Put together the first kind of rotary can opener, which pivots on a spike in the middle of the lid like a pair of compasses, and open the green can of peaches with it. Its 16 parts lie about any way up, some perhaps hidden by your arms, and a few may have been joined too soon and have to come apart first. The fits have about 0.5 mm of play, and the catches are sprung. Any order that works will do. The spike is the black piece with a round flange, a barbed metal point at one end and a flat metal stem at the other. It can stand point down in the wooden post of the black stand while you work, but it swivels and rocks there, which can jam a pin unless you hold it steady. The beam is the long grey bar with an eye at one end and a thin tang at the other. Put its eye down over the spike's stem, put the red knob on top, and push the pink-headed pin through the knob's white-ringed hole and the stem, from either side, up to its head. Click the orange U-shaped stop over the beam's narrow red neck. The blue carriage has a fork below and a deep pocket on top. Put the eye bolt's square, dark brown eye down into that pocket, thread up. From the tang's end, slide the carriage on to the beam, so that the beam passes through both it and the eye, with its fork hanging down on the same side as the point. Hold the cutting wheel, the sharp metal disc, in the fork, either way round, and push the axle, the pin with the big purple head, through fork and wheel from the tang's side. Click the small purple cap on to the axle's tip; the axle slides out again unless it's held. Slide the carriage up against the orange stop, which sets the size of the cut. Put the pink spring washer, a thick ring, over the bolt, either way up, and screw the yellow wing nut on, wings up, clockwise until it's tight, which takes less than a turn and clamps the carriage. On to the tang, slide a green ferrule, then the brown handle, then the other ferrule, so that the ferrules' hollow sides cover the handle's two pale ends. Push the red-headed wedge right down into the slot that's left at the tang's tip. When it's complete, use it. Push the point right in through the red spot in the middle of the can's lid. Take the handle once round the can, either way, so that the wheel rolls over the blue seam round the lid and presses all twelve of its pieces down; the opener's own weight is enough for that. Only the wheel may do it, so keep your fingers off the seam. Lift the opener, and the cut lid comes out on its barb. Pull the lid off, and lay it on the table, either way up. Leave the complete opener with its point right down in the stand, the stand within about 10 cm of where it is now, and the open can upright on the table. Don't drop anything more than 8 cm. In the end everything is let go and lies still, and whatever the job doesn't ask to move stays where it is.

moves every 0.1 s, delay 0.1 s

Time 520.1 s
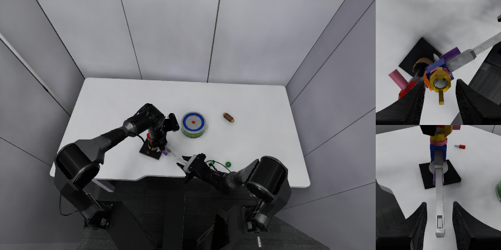C560 R495709325431548555564504576029 L475699339495600507535508407036

R507496495 L486481497503495491500
R514491490 L476484495499491489500
R520487485500500499516 L461485490496484484500
R523485483500500499516 L453486485494480480500
R529490485497503493508 L453489480496477477500
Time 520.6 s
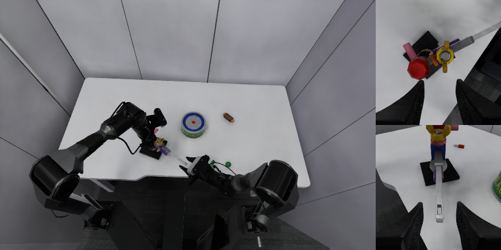C560 R500707322432548555564504576042 L466691337509599509547504412036

R535495488494505488500 L458493479498475476500
R538506496490506481500 L466498480501474475500
R539515501487507478500 L471502483504473476500
R538519508483507475500 L477508487506473478500
R536517513481507476500 L480511491508474481500
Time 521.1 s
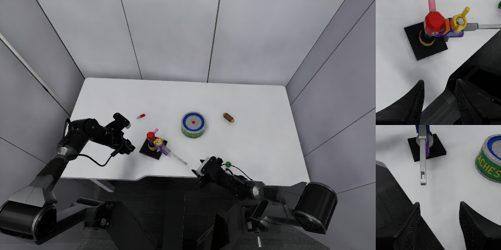C560 R515708319448568552571499571046 L451688329535592515575482436036

R536515517479506477500 L485513496508479486500
R537515517477505477500 L488512499507483489500
R533517515477502480500 L493507502505489494500
R530518514478502483500 L497502503504495497500
R521518511485498487500 L499499504503498499500
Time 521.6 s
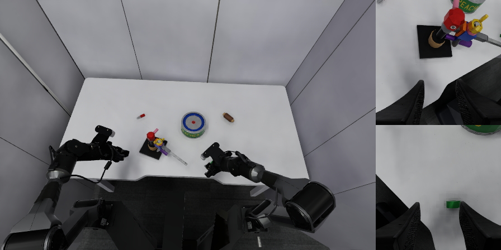C560 R529716326477593530578498563046 L446692327544584532585472455036

R513518509489496491500 L499499504
R506511506495496495500 L499499503
R502504504498497497500 L499500503
R499500503 L499500503
R499499503 L499500503
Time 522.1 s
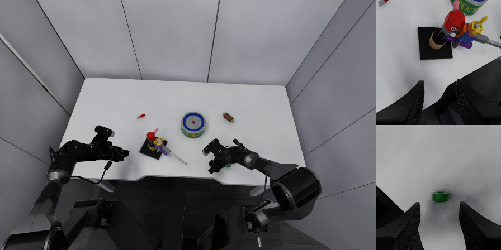C560 R534722328486597518576499565046 L446692327544584533585473455036

R499498502 L499500503
R499498502 L499500503
R499498502 L500500502
R498498503
R498498503
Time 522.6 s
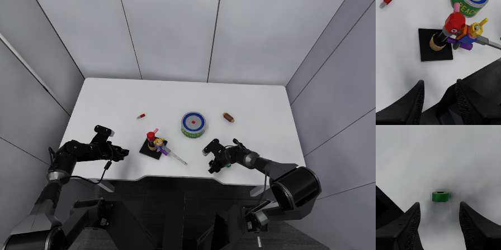C560 R534722328486597518576499565046 L446692328544583534585473455036

R499498503
R499498502
R499498502
R499498502
R499498502
R499498502
R499499502
R499499502
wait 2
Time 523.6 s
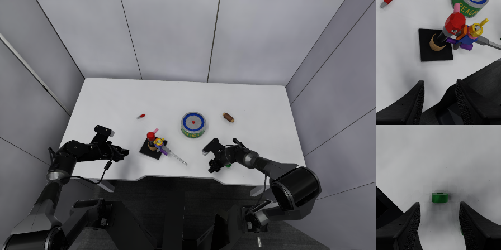C560 R534722329486597518575498566046 L446692328544583534585473456036

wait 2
R498506502
R497511504
R497510505
R496508506
R495508506503501502500
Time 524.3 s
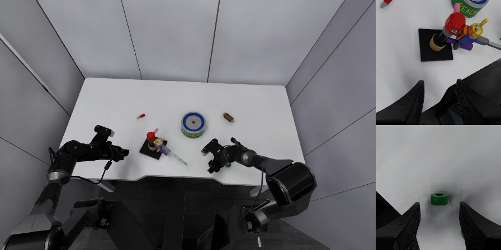C560 R534725329488598516575498566046 L446692328544583534585473456036

R495508505502501502500
R496506504
R498507502
R498507502
R497508502
